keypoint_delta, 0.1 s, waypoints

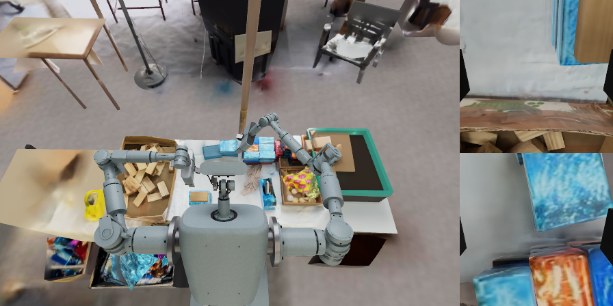R 31 1315 786, -40 91 9, 22 0 98, 88. L -225 1237 539, 0 100 0, -2 0 -100, 88. Camera 1474, -2 87 49, 100 2 0

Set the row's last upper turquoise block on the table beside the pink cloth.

R466506524523516518487486512 L502502498500500498499501498
